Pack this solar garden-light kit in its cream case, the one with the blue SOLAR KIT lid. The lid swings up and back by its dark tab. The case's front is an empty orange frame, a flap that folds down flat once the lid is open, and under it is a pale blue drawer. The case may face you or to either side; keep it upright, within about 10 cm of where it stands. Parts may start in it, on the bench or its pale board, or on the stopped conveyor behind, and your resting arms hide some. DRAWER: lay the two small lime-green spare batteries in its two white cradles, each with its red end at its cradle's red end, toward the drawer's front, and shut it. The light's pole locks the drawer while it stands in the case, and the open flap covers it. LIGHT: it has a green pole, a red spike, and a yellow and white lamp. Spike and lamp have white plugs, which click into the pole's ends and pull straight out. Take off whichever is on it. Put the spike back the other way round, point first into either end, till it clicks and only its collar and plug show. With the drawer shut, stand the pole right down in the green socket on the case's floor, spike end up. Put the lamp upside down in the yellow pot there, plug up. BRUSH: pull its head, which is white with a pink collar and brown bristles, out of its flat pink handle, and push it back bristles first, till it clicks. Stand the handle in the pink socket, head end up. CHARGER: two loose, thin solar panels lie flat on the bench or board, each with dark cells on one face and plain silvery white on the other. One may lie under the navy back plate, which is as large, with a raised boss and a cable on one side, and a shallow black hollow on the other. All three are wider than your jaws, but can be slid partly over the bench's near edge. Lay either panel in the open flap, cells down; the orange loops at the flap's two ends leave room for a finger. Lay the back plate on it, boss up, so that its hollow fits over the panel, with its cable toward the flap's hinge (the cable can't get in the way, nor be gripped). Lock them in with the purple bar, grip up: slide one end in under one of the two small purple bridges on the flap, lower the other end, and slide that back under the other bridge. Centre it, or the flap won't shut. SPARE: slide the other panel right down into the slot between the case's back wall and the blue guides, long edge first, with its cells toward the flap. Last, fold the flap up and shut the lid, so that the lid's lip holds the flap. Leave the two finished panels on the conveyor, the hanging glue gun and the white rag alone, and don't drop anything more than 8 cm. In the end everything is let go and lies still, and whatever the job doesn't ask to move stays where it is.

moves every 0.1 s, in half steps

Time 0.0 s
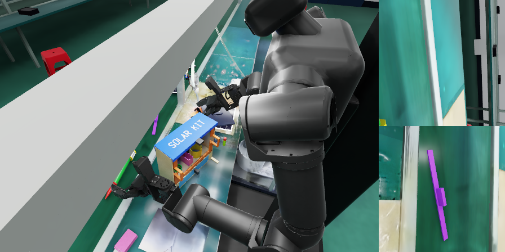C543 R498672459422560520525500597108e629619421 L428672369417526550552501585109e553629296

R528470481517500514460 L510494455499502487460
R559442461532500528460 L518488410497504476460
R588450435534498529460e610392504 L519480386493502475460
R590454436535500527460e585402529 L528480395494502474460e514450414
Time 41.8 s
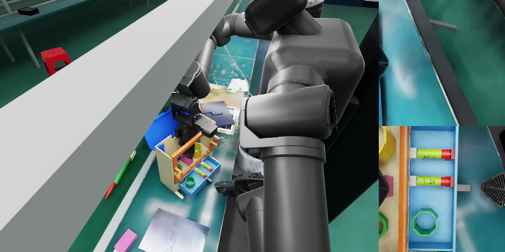C543 R496673387508599489435496424000e525574467 L524690365460577549422500437000e532602259

R500508500
R502506501
R502506501
R502506501
R502506501
R502506501
R502506501
R502506501
R502506501 L489500509
R502506501 L479500519
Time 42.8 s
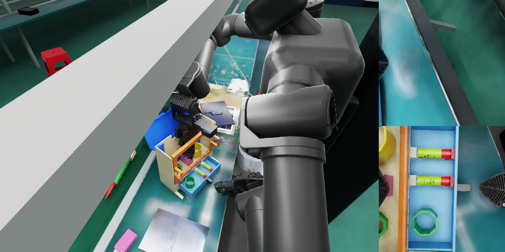C543 R496673387508599488435496424000e525574467 L523690366460578549422500437000e532602260

R502506501 L466498530
R502506501 L464496533
R502506501 L457496536
R502506501 L459496537
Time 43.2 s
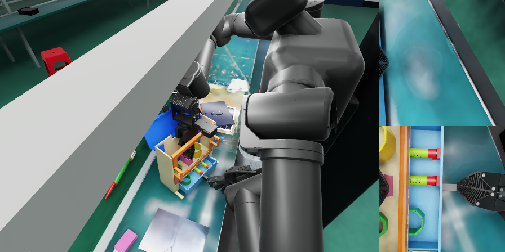C543 R496673387508599489435496424000e525574467 L517690372461578549422500437000e531607263

R502506501 L471496524
R502506501 L477498518
R502506501 L480500518
R502506501 L479498519
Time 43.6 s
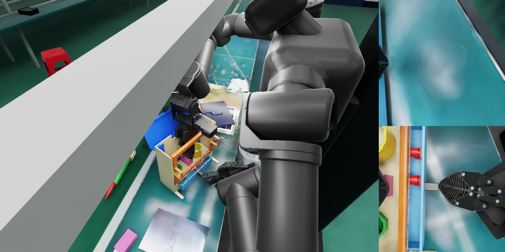C543 R496673387508599489435496424000e525574467 L512690376460578549422500437000e530610266

R502506501 L482500514
R502506501 L489500509
R502506501 L490500507
R502506501 L489500509
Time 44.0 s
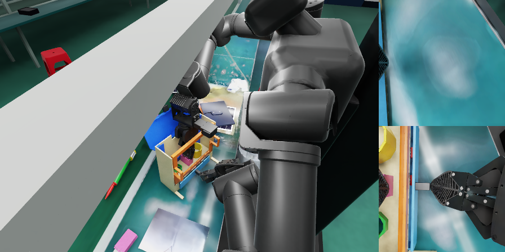C543 R496673387508599488435496424000e525574467 L510690378460577549422500437000e529611268

R502506501 L487500511
R502506501 L486500512
R502506501 L491500509
R502506501 L493498507
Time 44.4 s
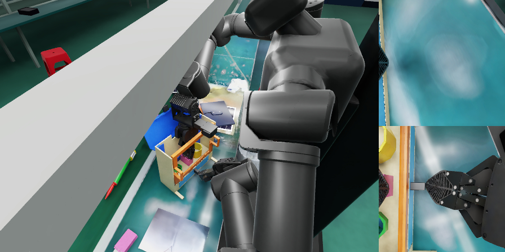C543 R496673387508599488435496424000e525574467 L509691379461578549422500438000e529612269

R502506501 L492496504
R502506501 L492496504
R502506501 L492496504
R502506501 L492496504
R502506501 L492496504
R502506501 L492494504
R502506501 L492494504
R502506501 L512486486
R502506501 L533474467
R500478503 L517478446510492493540
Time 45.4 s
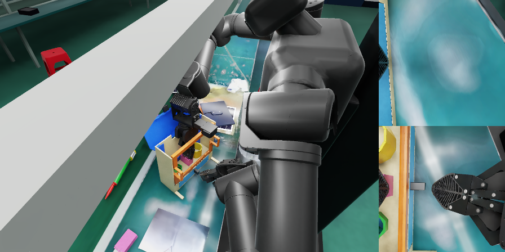C543 R496673387508599489435497424000e525574468 L510687376460576551423502436003e529607265

R499452502 L488484437520484485540
R491420506497500500500 L443488425526478484540
R486404510493500503500 L429492420529474479532
R477392511474504499500 L417494417530472482520
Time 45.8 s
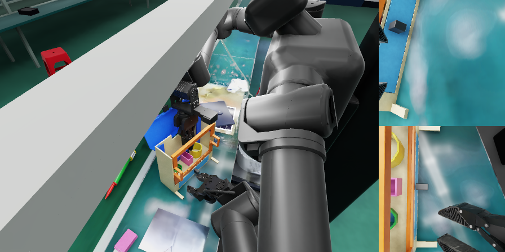C543 R496661388509599487435495424000e526568471 L501683365460570559435524428046e524591255

R474386509457508494500e568494573 L417494419531472480511
R464386516453512494500e576508569 L420496423529472476500
R470386515451512492500 L415494430525472476500
R485396511455514488500 L411492442521472471500
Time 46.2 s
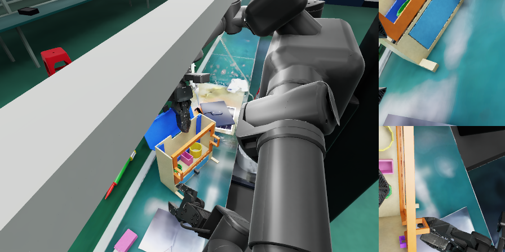C543 R492634389514586451429474434000e541568485 L481680349458562566461554425057e516577252

R498404506460518484500 L405490450519472467500
R533426492470522474500 L399484465514472463500
R562444482477526464500 L398484474509472460500
R575472477488530462500e550510523 L398480491506472460500
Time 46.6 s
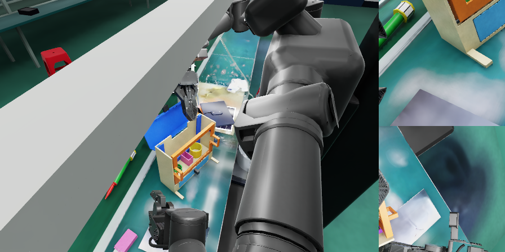C543 R498621387520571432416477451000e549568490 L464679342463567564492567426057e508568253

R571490479498536462500e548508522 L399484497505470459500
R560506481500540466500 L404486511502468460500
R544520490502542472500 L407486520498468462500
R509532504500546483500 L413486536497466463500
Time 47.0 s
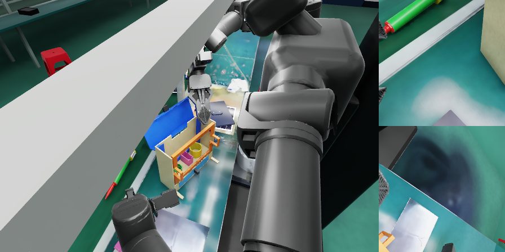C543 R508623384513566426401500484000e559569494 L444678343473580554535560428057e509580256

R478540514496548492500 L417490544497466463500
R451548524492552497500 L429494562495464465500
R438552529489554502500 L436500573494464467500
R439554523490548503500 L452506591494462467500
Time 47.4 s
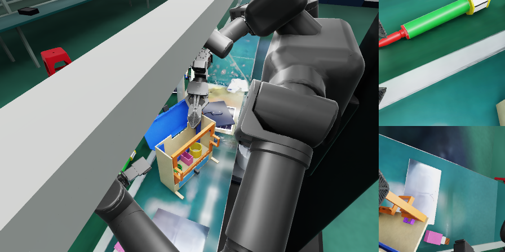C543 R496632388483561423402499522000e568574496 L431679354482589542568542440057e504602272

R448556515492542501500 L458514598492460470500
R464548485494524501500e493548485 L467516612492462473500
R479546461497508498500e470552476 L472520612491460471500
R491530454 L474520616489460470500
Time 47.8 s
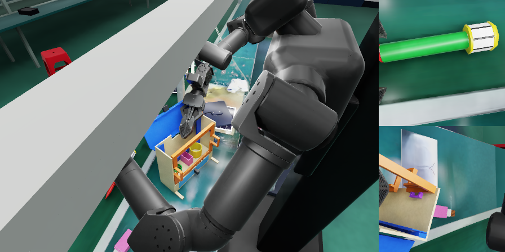C543 R489641385470558424407500536000e567582493 L424683374491595531590520463057e495614297

R500520466 L473520614489460470500
R519508469 L485510570494478484500
R532500469 L494500525
R546496459 L499504494
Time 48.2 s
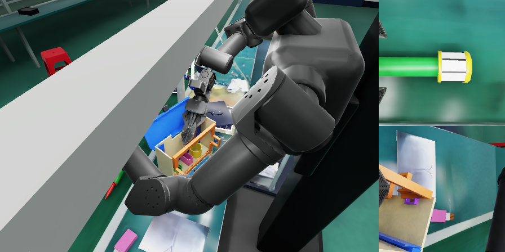C543 R492643379469558425407499537000e565585492 L421685385497596527596510475057e489614316

R555498451 L504504498
R568506443 L504504498
R573512439 L504504498
R574524437 L504502501
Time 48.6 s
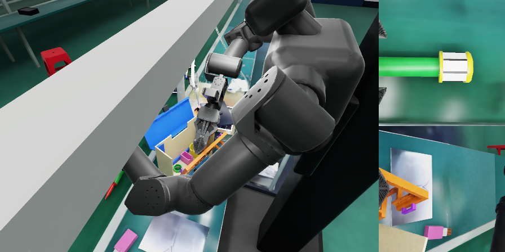C543 R503645369469558425407499538000e564590489 L421685385497596527596510475057e489614316

R571532438e505556472 L504502501
R571544442e512560469
R567550444
R562560451
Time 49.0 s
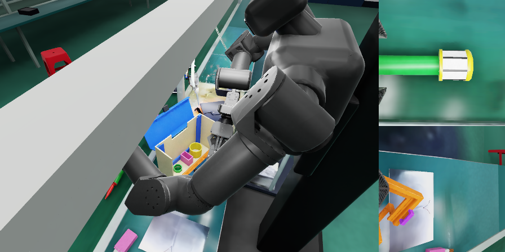C543 R515654358469558425407498537000e565600483 L421685385497596527596510475057e489614316

R557566454
R549574461
R544578465
R533588477
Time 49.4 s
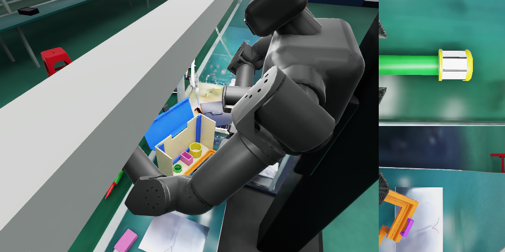C543 R522666351470557424407499537000e567608478 L421685385497596527596510475057e489614316

R527590482e526538470
R517556493e521524481
R512520496
hold
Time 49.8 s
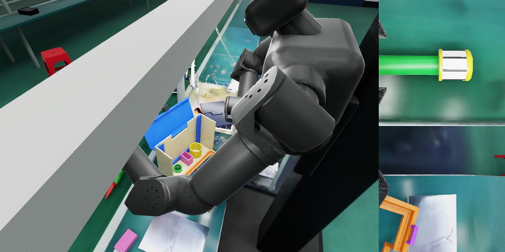C543 R526678349470558424407500536000e571612475 L421685385497596527596510475057e489614316

hold
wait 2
L501518506
L503532510
L506536509
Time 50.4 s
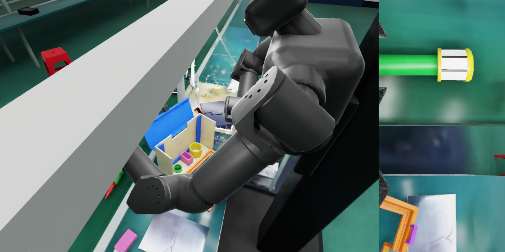C543 R525678349470558424407500536000e571612475 L421689386497596526596510475057e489615317

L504526508
L503520507
L500518507
L499516504
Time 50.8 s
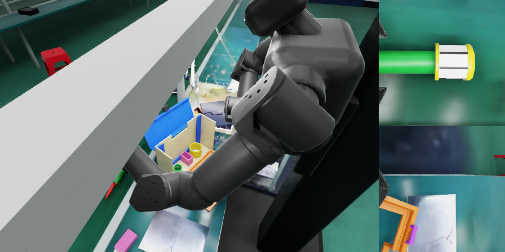C543 R525678349470558424407500536000e571612475 L422693387497596526596510475057e490615320

L499514504
L500512507
L500512507
L498510506
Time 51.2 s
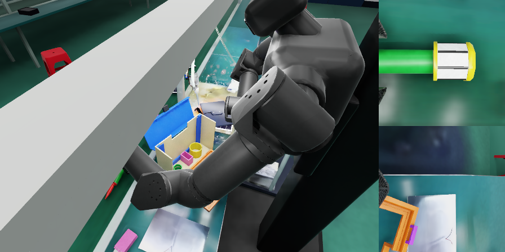C543 R525678349470558424407500536000e571612475 L422696388497596526596510475057e490615321

L498504503
hold
hold
hold
hold
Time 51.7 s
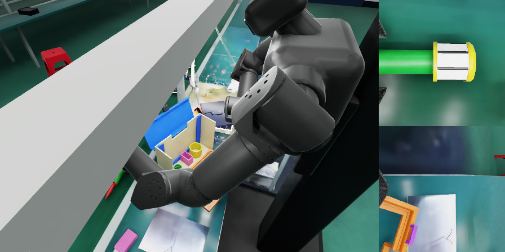C543 R525678349470558424407500536000e571612475 L422697388497596526596510475057e490615322

L499500502500498500460
L499500502500498500460
L500500500500500500466
L498500499500500500484
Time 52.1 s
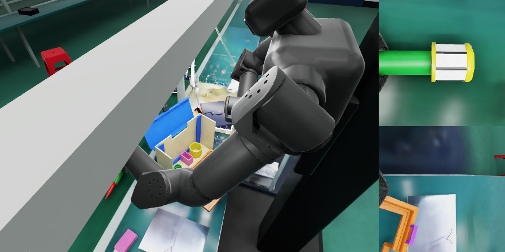C543 R525678349470558424407500536000e570612475 L422697389497596526596510475027e490615322

L498500499500500500488
L498500499500498500488
L500500500500500500488
R499464502500498500500 L500468500
R498430503499494502500 L500436500
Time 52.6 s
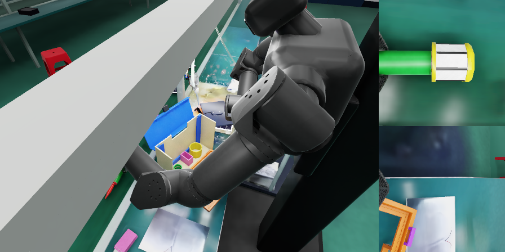C543 R526674349472558424406501535000e570611476 L422693388498597526596509475027e490615319

R484396513491478506540 L500430493507506510490
R477388523487464508540 L503438482513510516490
R462386532486460512540 L515462459520520527490
R465386532485458511540e482442536 L519472449529528535490
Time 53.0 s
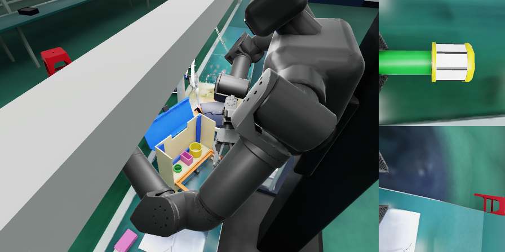C543 R524651352493549413400500508043e565600484 L422681384486591539590528467027e495616303

R468394531485460514528e489456526 L527484434529528538490
R471400531483462517517 L529484432529528538490
R482410529481462521506 L529484432529530535490
R489420529479464522500 L525484430528530537490
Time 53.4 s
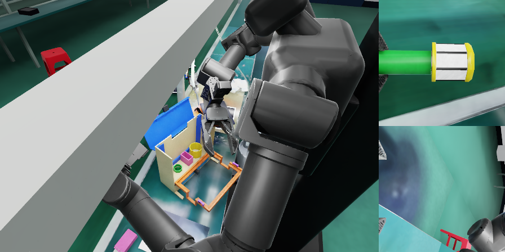C543 R522630357516536408403487478065e562593487 L427675373473572564568561460027e508612279

R501430526477464525500 L524486429528528537490
R508436523475464529500 L525490430528528537490
R517446522474464533500 L524488429528528537490
R521452519473466535500 L523486430526528536490
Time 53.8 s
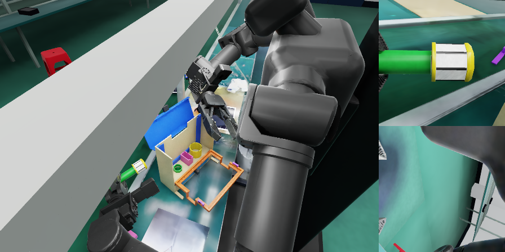C543 R526617362535524410418461458065e558594485 L432671360472547584537586465027e511604268

R523458516475466536500e483528476 L526480432523528536490
R523464516476468537500e478530472 L531474436521528539490
R521470515479470539500 L541466438517528542490
R521478515482470543500 L549460441513530544490
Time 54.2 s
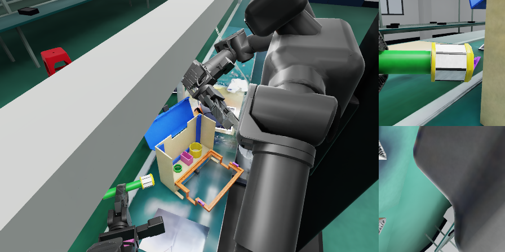C543 R532610366550522417446433449065e554598480 L440665347481525595502597474027e510599265

R521484512484472547500 L564458445509530546490
R519490511487474550500 L571456448508530547490
R515498510491476550500 L586458458506534543490
R510506510496478551500 L592458467504536542490
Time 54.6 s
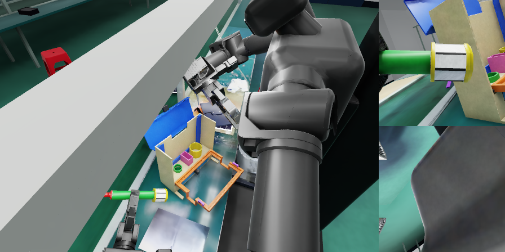C543 R536609368555536425483416448065e547599476 L455655338497515599463592485027e513587257

R504518508501480550500 L602456481504538540490e494406467
R498526506506480551500 L610458490501540537490e457374482
R489536505513482551500 L617464505503542534490
R483544503516484550500 L625468520507544532490e406388536
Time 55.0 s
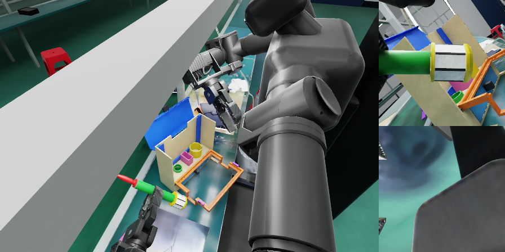C543 R535617370547560435521421442065e542597472 L473646336518515597438578499027e511571253

R477556501520486551500e477504477 L618468537517542532490e422428530
R471564499526490550500e480508473 L629466557525550537490e442464523
R469568495527492549500 L650466586538556537490e529570504
R468570497527490549500 L643472596544552528490e566632507
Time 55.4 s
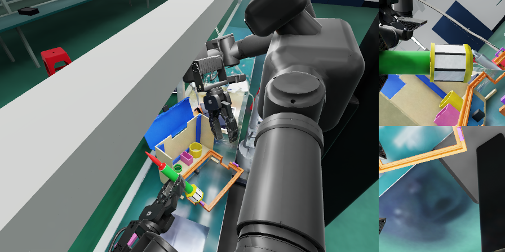C543 R528632370523585453551448431065e538598468 L491641345540509591426562526027e506569254

R471570496527490549500 L630480597548548526490e600678512
R472570498527492549500 L631480605552550530490e623710524
R491540496516494526500e485488494 L640476617558554532490e635734537
R506510495502496504500e485474507 L642474621563552532490e645746554
